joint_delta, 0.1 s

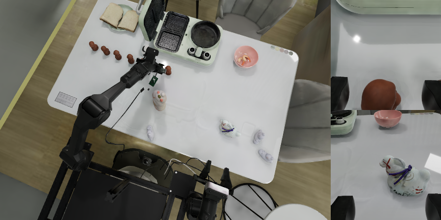R joints 9 7 -10 -21 26 24, 178 -296 198, 95 -2 -31, -2 -100 0, 56. L joints -18 135 -111 13 33 -24, 577 127 62, 61 -5 -79, -6 -100 2, 55. Camera 177 -74 944, 20 7 -98, 34 -94 0

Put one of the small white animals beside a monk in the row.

R500500500500500500501 L499496502501501502501
